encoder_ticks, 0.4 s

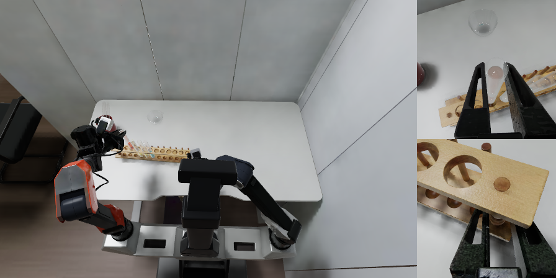R joints 56 137 -53 -55 -33 18, 331 58 44, 80 33 -50, 37 -93 -1, 16. L joints 20 82 -33 -21 -35 18, 341 345 239, 85 -27 -46, -31 -95 -1, 16. Camera -153 -19 1041, 51 1 -86, 4 -100 2
2684,3602,1447,1425,1672,2256,16,2270,2977,1677,1811,1651,2254,16

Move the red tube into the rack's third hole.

2684,3602,1447,1425,1671,2256,5,2286,3085,1839,1537,1627,2245,2
